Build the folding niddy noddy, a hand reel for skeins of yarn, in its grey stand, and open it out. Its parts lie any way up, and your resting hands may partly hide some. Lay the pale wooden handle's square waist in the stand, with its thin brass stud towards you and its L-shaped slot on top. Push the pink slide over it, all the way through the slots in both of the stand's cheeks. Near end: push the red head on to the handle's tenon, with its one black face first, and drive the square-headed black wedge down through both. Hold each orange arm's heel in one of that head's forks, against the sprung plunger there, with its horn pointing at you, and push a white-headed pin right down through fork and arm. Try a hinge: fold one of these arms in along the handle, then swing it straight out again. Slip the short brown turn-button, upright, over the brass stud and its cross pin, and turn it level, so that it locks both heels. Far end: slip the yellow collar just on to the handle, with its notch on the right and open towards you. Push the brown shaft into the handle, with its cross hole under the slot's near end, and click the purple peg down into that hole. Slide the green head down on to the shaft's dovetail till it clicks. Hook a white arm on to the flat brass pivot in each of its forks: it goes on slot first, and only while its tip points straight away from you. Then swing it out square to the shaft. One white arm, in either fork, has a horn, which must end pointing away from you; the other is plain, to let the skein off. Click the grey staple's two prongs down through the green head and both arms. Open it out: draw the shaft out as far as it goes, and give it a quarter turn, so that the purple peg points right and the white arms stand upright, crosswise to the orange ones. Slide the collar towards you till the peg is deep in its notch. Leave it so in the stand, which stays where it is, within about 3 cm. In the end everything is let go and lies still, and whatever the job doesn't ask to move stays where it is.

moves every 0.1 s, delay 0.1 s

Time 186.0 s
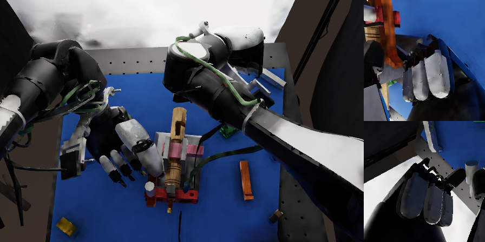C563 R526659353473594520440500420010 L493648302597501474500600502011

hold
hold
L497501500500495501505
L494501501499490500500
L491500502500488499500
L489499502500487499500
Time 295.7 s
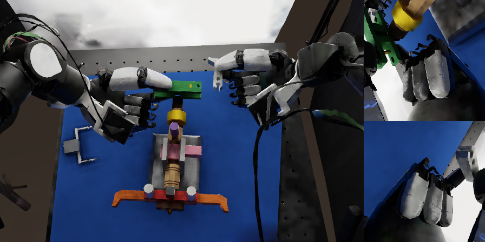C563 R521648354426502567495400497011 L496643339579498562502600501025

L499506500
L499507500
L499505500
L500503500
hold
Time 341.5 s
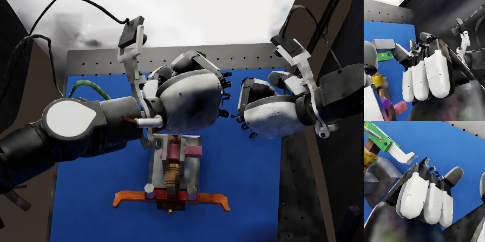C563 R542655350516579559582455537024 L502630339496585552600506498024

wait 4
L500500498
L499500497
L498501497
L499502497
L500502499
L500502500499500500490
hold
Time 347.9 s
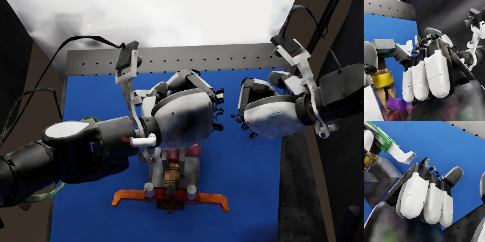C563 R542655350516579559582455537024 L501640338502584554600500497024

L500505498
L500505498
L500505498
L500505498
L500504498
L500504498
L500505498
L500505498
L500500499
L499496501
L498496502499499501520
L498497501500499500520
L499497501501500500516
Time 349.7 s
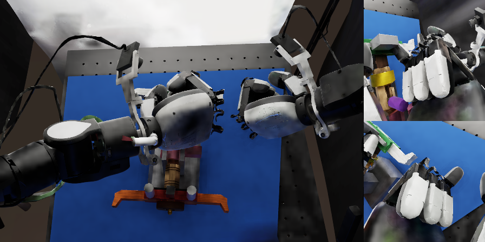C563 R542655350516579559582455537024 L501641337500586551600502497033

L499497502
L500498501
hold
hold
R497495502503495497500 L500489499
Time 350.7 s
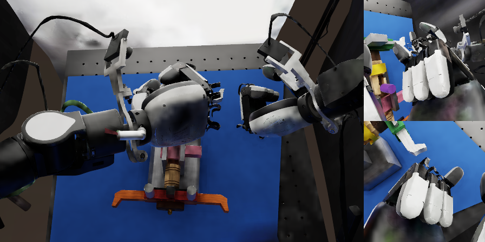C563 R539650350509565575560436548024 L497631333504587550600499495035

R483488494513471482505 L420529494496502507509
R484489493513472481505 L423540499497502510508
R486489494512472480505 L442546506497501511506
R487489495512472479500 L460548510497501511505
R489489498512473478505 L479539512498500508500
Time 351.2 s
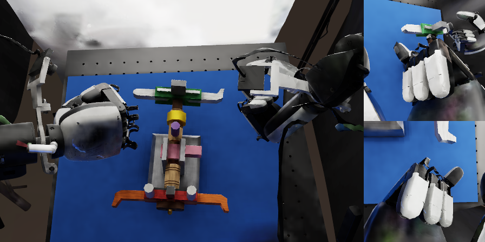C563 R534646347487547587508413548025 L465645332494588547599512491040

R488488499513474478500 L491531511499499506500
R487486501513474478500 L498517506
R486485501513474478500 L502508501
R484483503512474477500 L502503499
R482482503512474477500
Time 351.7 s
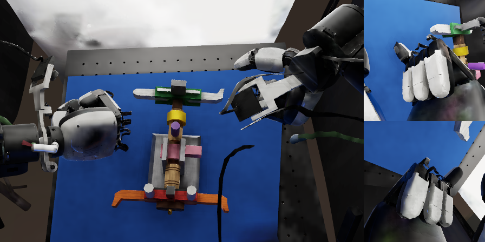C563 R531641347463537585455413519026 L461654336487588546598519492040

R479482503511473477505 L501502499
R478483502510472477505
R477484502508473477505
R476485502507473477505
R475487500505473477505
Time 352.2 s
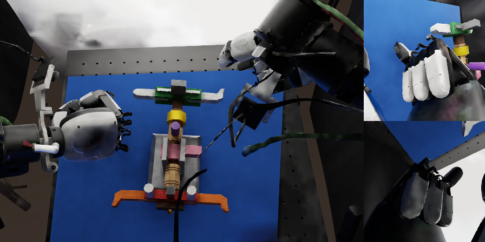C563 R525634348442545568425439476027 L461654336487588546598518492040

R474488499504473477500
R474490498502473477500
R473491496501473476500
R474494495499473475500
R474497493498474475500
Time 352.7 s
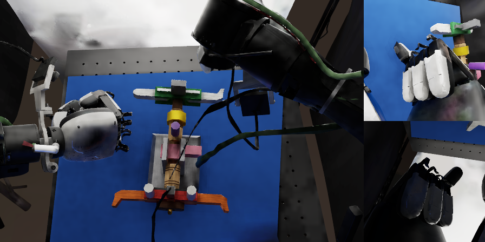C563 R518630347441570541426474438028 L461654336487588546598518492040

R475498493497474475500
R476497493496474475500
R476498493495475475500
R477499493494475475500
R476500493493475475500
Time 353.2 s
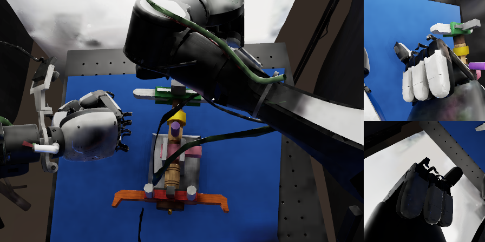C563 R511628344469594513454497411028 L461654336487588546598518492040

R476501493493476475500
R477503494494479478500
R477504494494481480500
R482507495496485485500
R485508497497489490500
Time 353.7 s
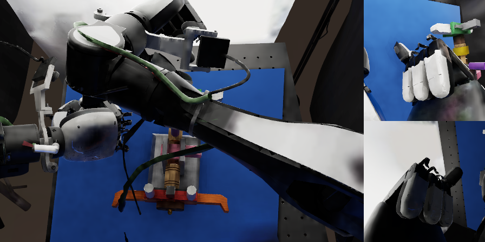C563 R504628341507600498488498401028 L461654336487588546598518492040

R491506498498495495500
R496503499
R498501500
hold
hold
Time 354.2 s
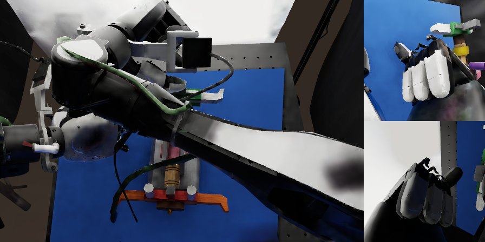C563 R502630341515599496494497400028 L461654336487588546598518492040

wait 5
R500510500
R500520500499499501500
R500524499499499501496
R501522499
R502517500
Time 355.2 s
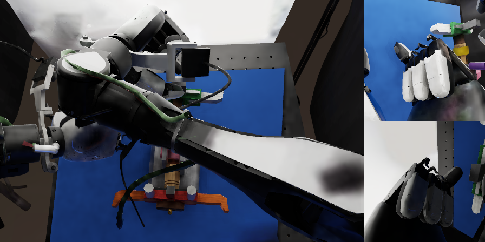C563 R501637341514599496495497400028 L461654336487588546598518492040

R502513500
R500507500499500499474
R499503500499500500474
R499500500500500500487
R499499500500500500493
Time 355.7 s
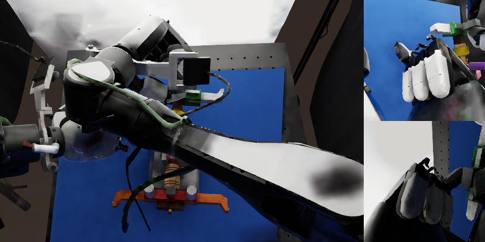C563 R502641341514599495495496400012 L461654336487588546598518492040

R499499500500500500493
R499500500500500501493
R502496502
R504492505
R502493507
R501495509
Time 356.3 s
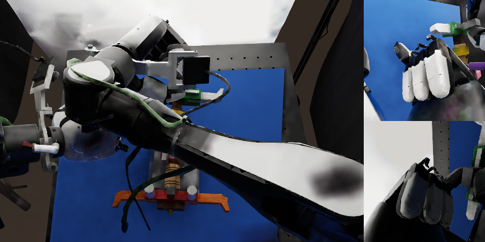C563 R501641341514599494496495400012 L461654336487588546598518492040

R500495511
R501495514
R500495513
R500496512
R499496507
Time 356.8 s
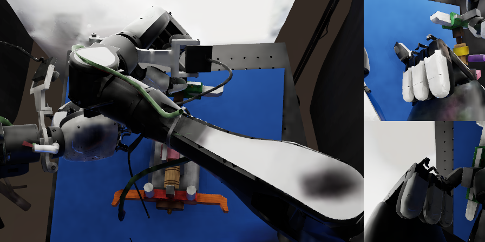C563 R502641345514599494495494400012 L461654336487588546598518492040

R499497504
R499497503
R500496503
R500496503
R500496503
R500497503
R500497502
R500497502
R500498502
R500498502
R499498502
R499498501
R500498501
R500498501
R500498501
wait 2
R501500500501500502493
R503500499501500505493
R504501499500500507493
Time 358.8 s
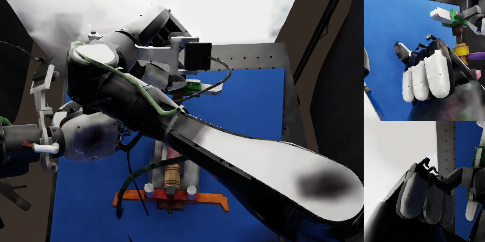C563 R502640346513599495495495400011 L461654336487588546598518491040

R504502499500500508493
R504502499500500508493
R504503499500500508493
R505503499499500508493
R504503499499500509493
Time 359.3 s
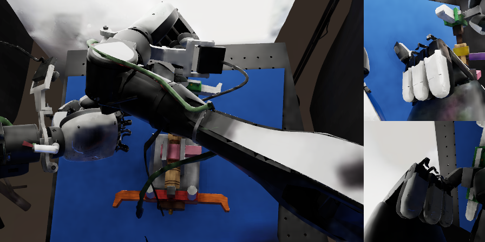C563 R503640346501600496496496400011 L461654336487588546598518491040

R505504499499501511493
R506504499500501513493
R507505499500500516493
R507505499500500519493
R508507499500500521493
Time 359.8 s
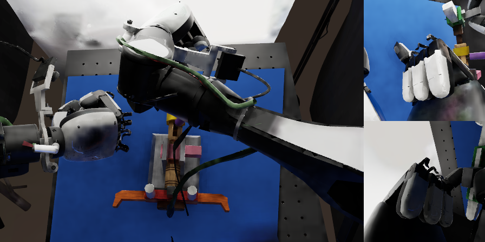C563 R504641346480598497496496400011 L461654336487588546598518491040

R511508498500500520493
R511509499500500520493
R511508499500500519493
R510509499500500520493
R509509498500500520493
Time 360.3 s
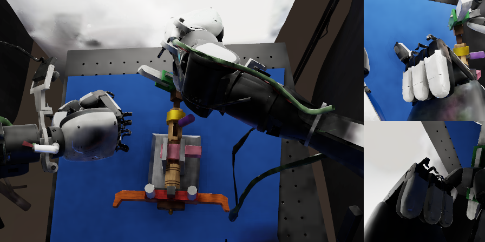C563 R506643346448585499497497400011 L461654336487588546598518491041

R509509498500500520493
R508509498500500519493
R508509498500500518493
R507509498500500517493
R507508498500500514493
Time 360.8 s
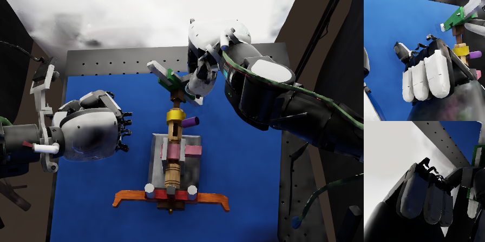C563 R508645346423563500498498400011 L461654336487588546598518491041

R506508498499500512493
R507508499499501511493
R508508500498502510493
R507508500498502509493
R507508500498503508493
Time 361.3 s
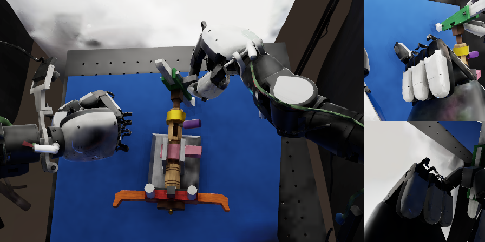C563 R508646346411546499501500400011 L461654336487588546598518491041

R506508500498503508493
R506508500499503508494
R506508500499503507494
R506508500499502507494
R506508501499503507494
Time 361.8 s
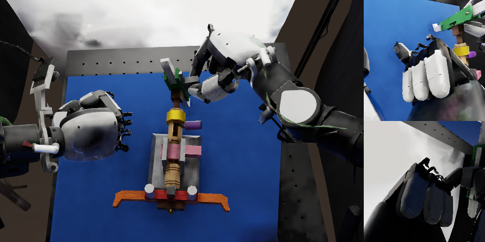C563 R508647346406533499501501400011 L461654336487588546598518491041

R506508502499503506494
R506507501499503505494
R506507501499503504494
R504507500498503504494
R501507499498502504494
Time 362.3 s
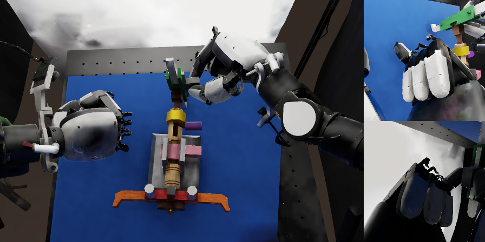C563 R509647346403525499501500400011 L461654336487588546598518491041

R501507499499502505494
R502507500499502504494
R503506501499503502494
R502506500498502502494
R501505499498502502494
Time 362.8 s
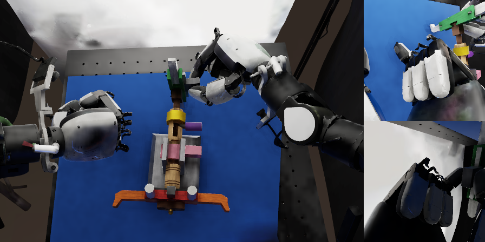C563 R509648346402521499501500400011 L461654336487588546598518491041

R502505500498502501494
R501503500
R501502500
hold
hold
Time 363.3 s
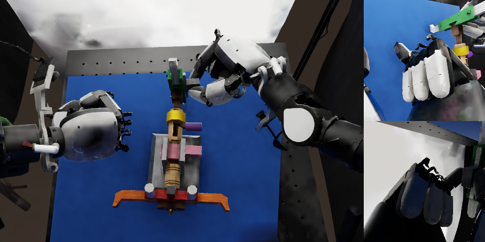C563 R509648346402520500500499400011 L461654336487588546598518491041

R501501501500501502494
R500501500500501503494
R501501500501500503494
R501501500501500503494
R501502501501500503494
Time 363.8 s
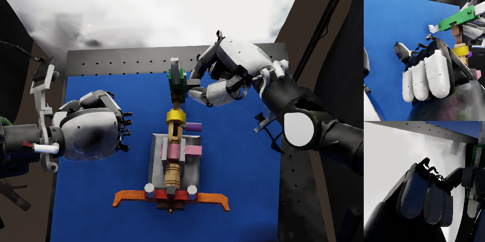C563 R509649346401515501499499400011 L461654336487588546598518491041

R500502500500500503494
R501502501500500503494
R501501501501500504494
R500501500501500504494
R500502500501500503494
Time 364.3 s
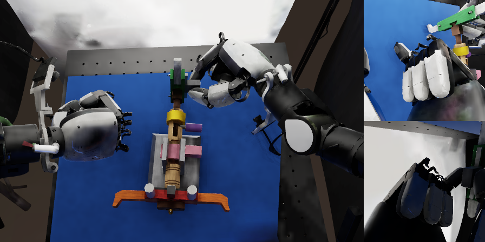C563 R509649346400509501499499400011 L461654336487588546598518491041

R500502500500500503494
R500502500500500504494
hold
hold
hold
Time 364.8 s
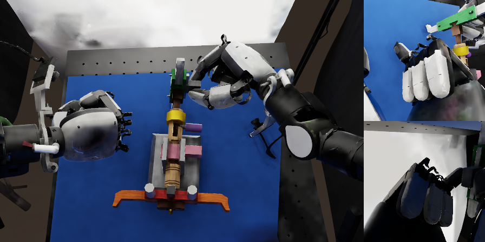C563 R509650346400503501499499400011 L461654336487588546598518491041

hold
L510494496497499494505
L519488491494497488505
L531485483489499480506
L538485477485502474506
L533483481485504470507
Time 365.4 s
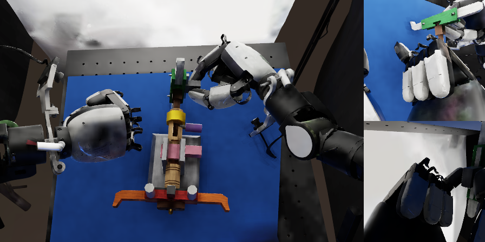C563 R509650346400503501499500400011 L470651331505593535600498493042

L527482486487505469507
L525484488486506470507
L527485488485506470506
L530489489486506474505
L532495489487507478505
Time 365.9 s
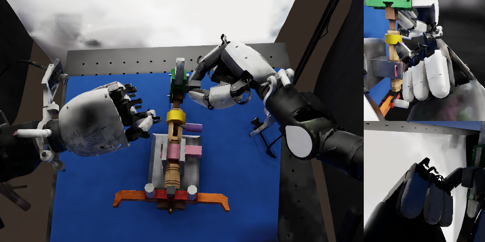C563 R509650346400503501499500400011 L484641325555583511584445493045

L530500494490505485505
L527503498493504490500
L517503499497502496500
L507501500
hold
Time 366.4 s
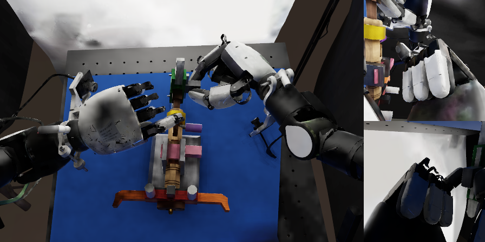C563 R509650346400503501499500400011 L495642323570571496571430497046

hold
hold
L504505505
L507510510
L509512512500500500496
L511512508
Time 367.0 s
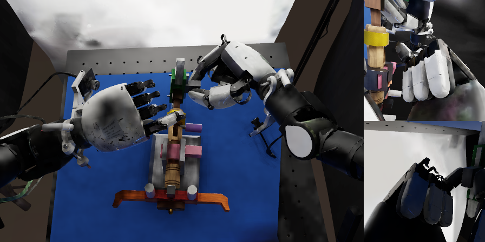C563 R509650346400503501499500400011 L495644325570572498572430497047

L510509506
L509508505
L506505503501500500495
L504502501501500500495
L502500499500501500492
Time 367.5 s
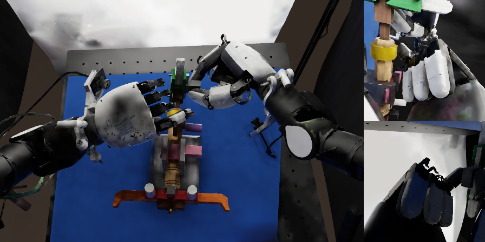C563 R509650346400503501499500400011 L498647328570571497571430497045

L501500499500501500492
L500500500500500500492
L500500500500500500492
L500500500500500500492
L500500500500500500492
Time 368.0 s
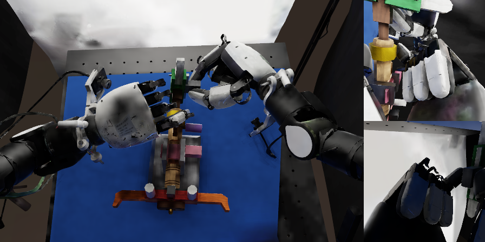C563 R509650346400503501499500400011 L499647328570571498571430496034

L500500500500500500492
L500500500500500500492
L500500500500500500495
L500500500500500500495
L499501497500499500506
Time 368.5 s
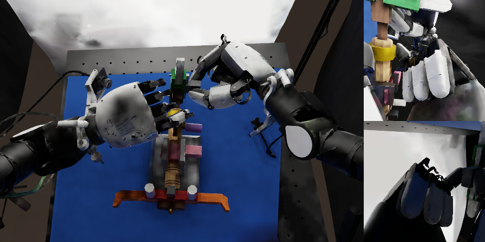C563 R509650346400503501499500400011 L499647328570571498571430496032

L498502495
L498502492
L499502491
L500502489
L500502486
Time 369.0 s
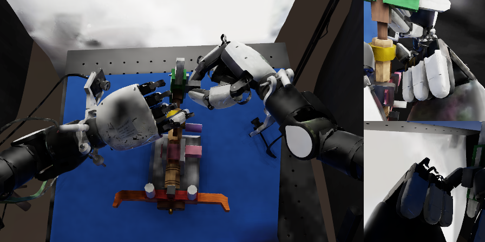C563 R509650346400503501499500400011 L499647328570571501571430497032

L500502487498503500500
L500502487498504500500
L500502488498504500500
L500502491
L501502494
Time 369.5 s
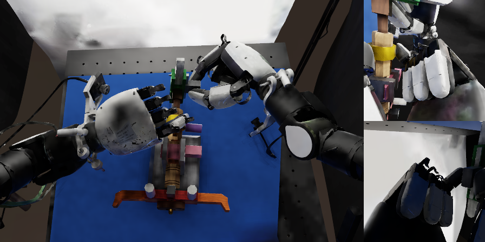C563 R509650346400503501499500400011 L499647326570571500571430498031

L501502494
L500501495
L500501496
L501502497
L501501498
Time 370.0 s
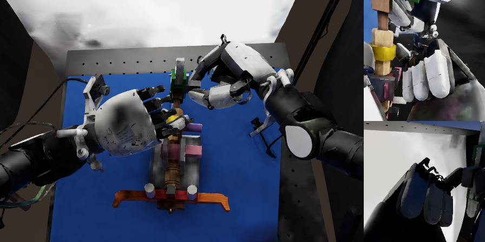C563 R509650346400503501499500400011 L499647325570571499571430497031

L500501498
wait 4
L501499501500501500490
L502497503
R500500500500500500524 L502497503501501499521
R501500500500500500524 L501498503501500499521
R501500500500500500514 L500497503501499499513
R501500501500500500511 L499496510502497499509
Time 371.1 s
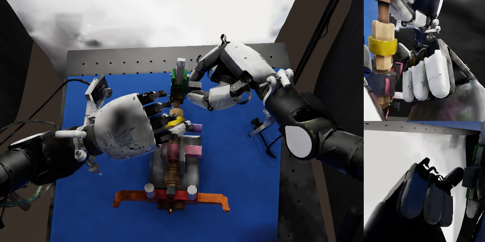C563 R509650346400503501499500400019 L499648322570571495571430495038

R501499501500500500508 L499494512502496499507
R501500501500500500506 L498495512502496500506
R501500500500500499505 L498496508501497500505
L499497505
L500498504
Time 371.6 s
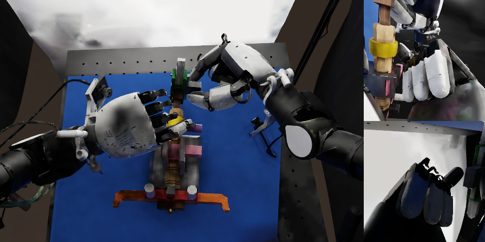C563 R509650346400504501499500400024 L499647324570571496571430496042

L500499502
hold
hold
hold
R509497498 L492492499
R518494495 L484484498
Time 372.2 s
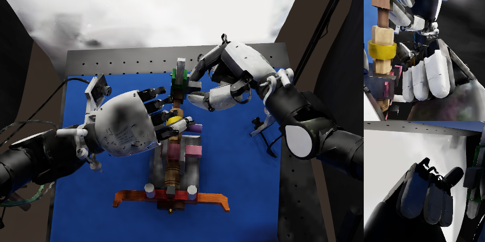C563 R509650346400504501499500400024 L499647324570571497571430496042

R529488495 L471479497
R537485497 L464477497
R543482497 L459476497
R545482497 L457475498
R538485498 L464480499
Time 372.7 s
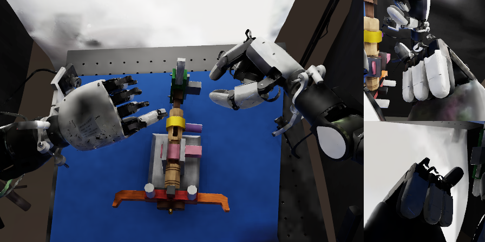C563 R520643343400502500500499400024 L486637323571570497570429496042

R531489499 L472485499
R518494499 L485492499
R508499499 L494497499
R502501499
L501501498
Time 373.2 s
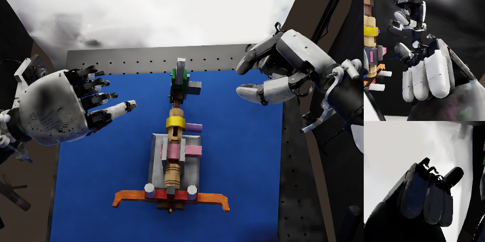C563 R530639343400503502498500400024 L477632323570571499571430497042

L501501498
L501501498
hold
hold
hold
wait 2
